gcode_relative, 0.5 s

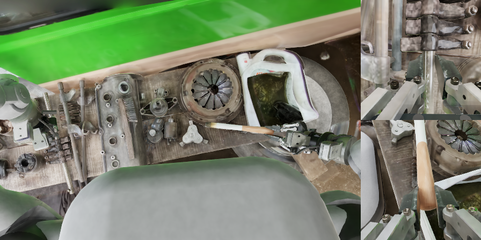R 211 -259 120, 33 62 -71, 94 -15 30, 20. L 242 402 39, -21 -5 -98, -21 98 -1, 16. Camera 105 7 1120, 15 -1 -99, -6 -100 0

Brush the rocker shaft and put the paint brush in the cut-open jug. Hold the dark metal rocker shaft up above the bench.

T1 G91 G1 X0.0 Y0.0 Z0.0 A0.0 B0.0 C0.0 S0.0
T2 G91 G1 X-1.4 Y0.5 Z-1.4 A0.1 B0.0 C0.0 S30.6
